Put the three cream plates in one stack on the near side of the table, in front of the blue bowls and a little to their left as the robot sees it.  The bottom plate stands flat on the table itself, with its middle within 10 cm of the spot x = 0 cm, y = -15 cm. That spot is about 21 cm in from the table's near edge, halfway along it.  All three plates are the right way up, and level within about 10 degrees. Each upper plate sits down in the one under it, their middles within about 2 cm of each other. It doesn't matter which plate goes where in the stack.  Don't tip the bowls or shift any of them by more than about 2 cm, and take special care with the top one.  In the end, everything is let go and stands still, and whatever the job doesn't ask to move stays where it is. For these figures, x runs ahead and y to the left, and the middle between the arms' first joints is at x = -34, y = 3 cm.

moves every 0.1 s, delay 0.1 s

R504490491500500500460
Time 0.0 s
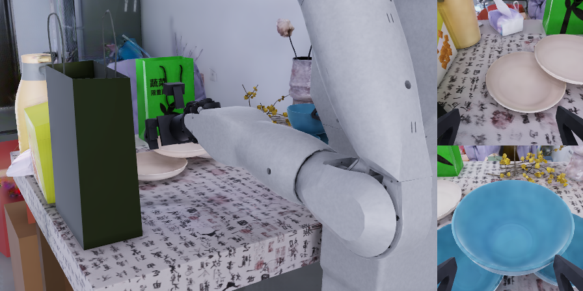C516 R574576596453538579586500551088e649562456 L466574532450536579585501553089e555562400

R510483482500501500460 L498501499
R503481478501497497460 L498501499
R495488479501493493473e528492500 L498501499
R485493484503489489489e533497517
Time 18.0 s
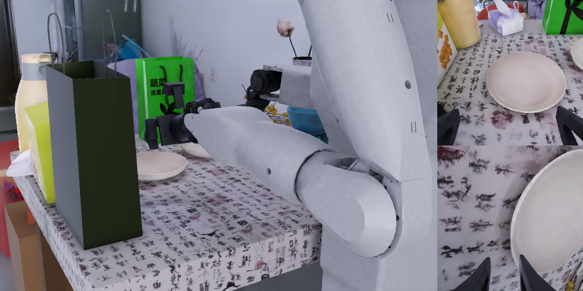C516 R513597594469588536442452566026e632563539 L466574532450536579585501553089e555562400

R500498504
R500498503
hold
hold
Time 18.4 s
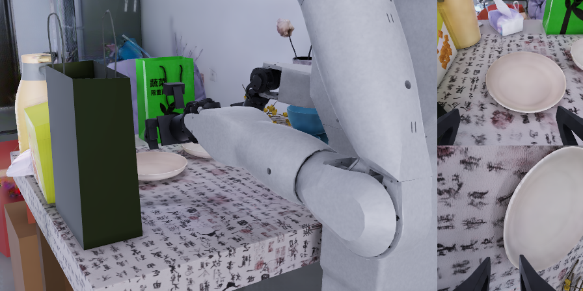C516 R513596595468587537443451566026e631563539 L466574532450536579585501553089e555562400

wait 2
R497512503
R494524507
R493527508
R493523506
R494516505
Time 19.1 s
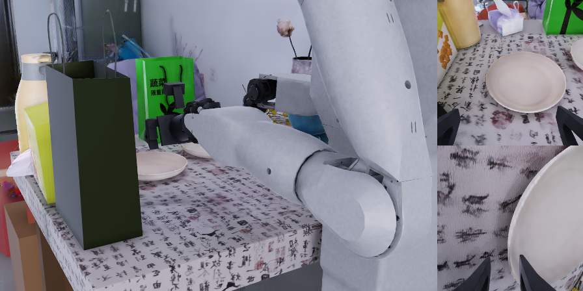C516 R511605599469587538443452566026e628563538 L466574532450536579585501553089e555562400

R495510504
R497504502500500501473
R498500501500500501473
R499500500500500500487
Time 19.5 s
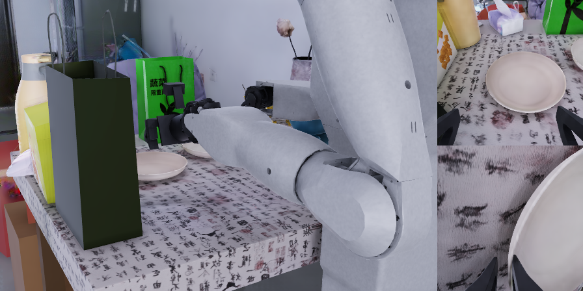C516 R510608600468587538443451566008e627564537 L466574532450536579585501553089e555562400

hold
hold
hold
R500493500
R500486500
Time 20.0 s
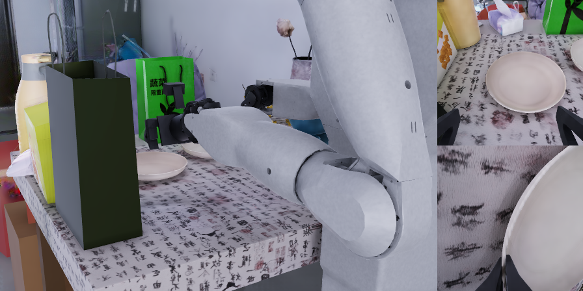C516 R510608600468587538443451566003e627564537 L466574532450536579585501553089e555562400

R502476497
R501467498
R499474502
R499487505
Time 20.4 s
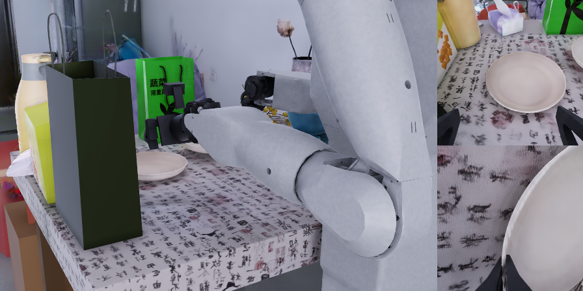C516 R510601596469588535442453566003e627563538 L466574532450536579585501553089e555562400

R500496504
R501498503
R501498503
R500497503
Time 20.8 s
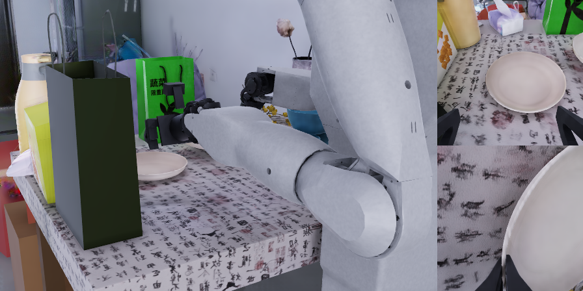C516 R510600597469588536442453566003e627563539 L466574532450536579585501553089e555562400

R500497502
R499498501
R499498501
hold
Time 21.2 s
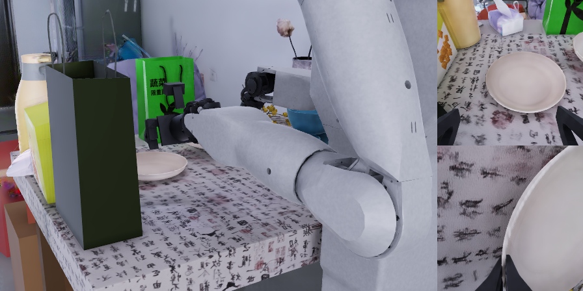C516 R510599597469588536442452566003e627563539 L466574532450536579585501553089e555562400

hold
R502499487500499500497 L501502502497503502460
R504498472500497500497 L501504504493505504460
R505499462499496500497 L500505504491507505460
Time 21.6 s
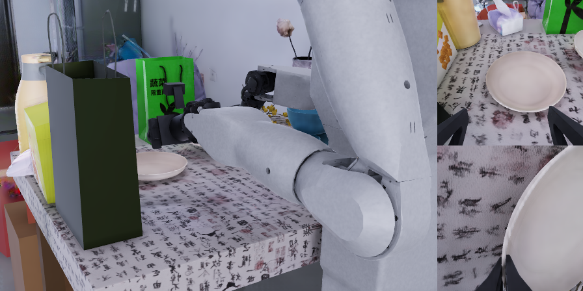C516 R510597596468587538442450565002e628563538 L466575532451537578585504552064e553563400

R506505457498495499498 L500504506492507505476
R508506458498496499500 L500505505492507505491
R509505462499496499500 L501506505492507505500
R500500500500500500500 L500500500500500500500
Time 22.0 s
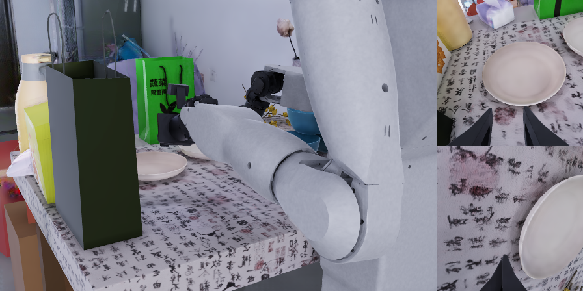C516 R511596581465586536439450561000e633564535 L467577534456544578589515542029e545563397

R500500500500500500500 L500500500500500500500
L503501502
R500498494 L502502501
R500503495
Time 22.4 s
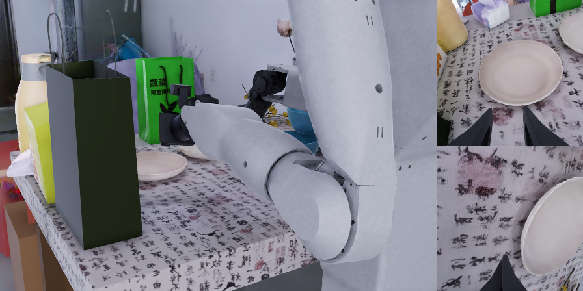C516 R511594581464586537439449561000e634565534 L468577535457544579590516540029e543563397

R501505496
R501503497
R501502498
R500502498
